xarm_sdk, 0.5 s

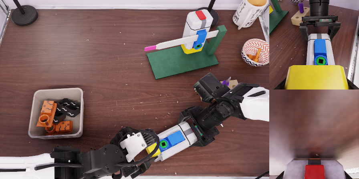R 170 -171 27, -23 44 -87, -88 -48 -1, 74. L 117 -37 114, 39 -78 -49, -90 -45 0, 73. Camera 3 0 723, 43 0 -90, 0 -100 0
right.set_servo_cartesian([169.8, -171.1, 27.4, -179.3, 30.0, -60.9])
right.set_gripper_position(671)
left.set_servo_cartesian([117.0, -36.8, 114.3, -179.9, -60.6, -63.7])
left.set_gripper_position(657)

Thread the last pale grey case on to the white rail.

right.set_servo_cartesian([169.9, -170.9, 27.4, -179.3, 30.0, -60.8])
right.set_gripper_position(297)
left.set_servo_cartesian([90.1, -30.9, 49.5, -181.6, -61.6, -60.5])
left.set_gripper_position(283)
